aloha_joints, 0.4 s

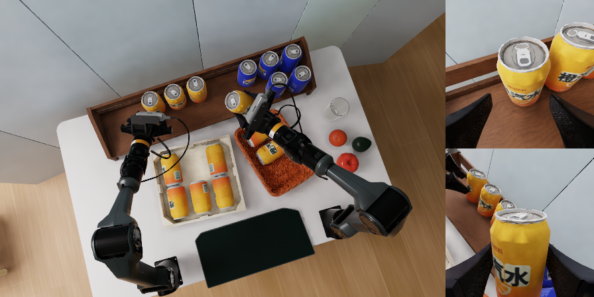R joints 28 94 -54 3 -11 -36, 437 -93 249, 80 43 -42, 60 -65 47, 66. L joints -7 114 -63 27 -11 -18, 515 206 136, 75 -24 -61, -32 -95 -2, 76. Camera 187 45 1152, 14 -4 -99, -28 -96 0
[-0.120, 1.988, -1.100, 0.467, -0.196, -0.319, 0.76, 0.491, 1.645, -0.936, 0.051, -0.193, -0.626, 0.66]

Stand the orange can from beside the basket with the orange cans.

[-0.302, 1.955, -1.272, 0.299, 0.677, -0.442, 0.84, 0.606, 1.920, -1.130, 0.491, -0.699, -0.509, 0.25]
